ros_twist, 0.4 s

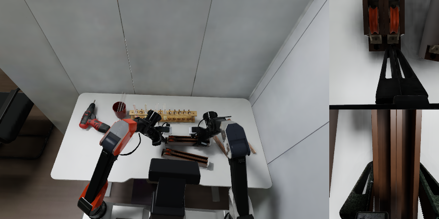R 383 -142 29, -3 50 -86, 100 5 0, 42. L 365 28 40, 3 -58 -82, -100 -5 0, 0. Camera -92 4 1042, 56 3 -83, 8 -100 1

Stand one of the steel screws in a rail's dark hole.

right_twist: {linear: {x: -0.001, y: -0.001, z: 0.000}, angular: {x: 0.00, y: 0.00, z: 0.00}}
right_gripper: {position: 0.000}
left_twist: {linear: {x: 0.000, y: 0.011, z: 0.001}, angular: {x: 0.01, y: 0.00, z: 0.00}}
left_gripper: {position: 0.000}
